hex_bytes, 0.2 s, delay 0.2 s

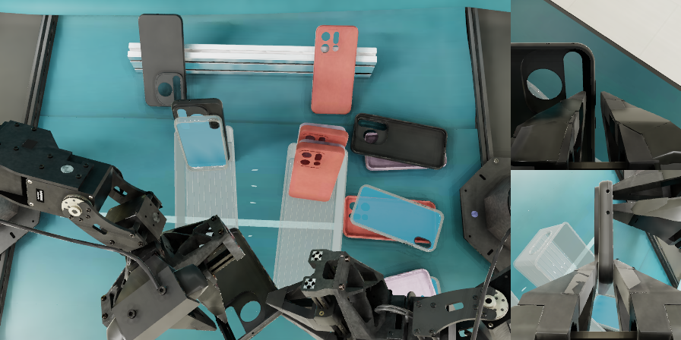R 20 519 -3, -84 54 4, -45 -74 50, 9. L -58 536 -16, 47 68 -56, -81 8 -58, 10. Camera 790, -2 96 28, 100 2 0

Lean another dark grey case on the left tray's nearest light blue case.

7F580D8147FF7F97F2FFF8037FC8008058067F993C
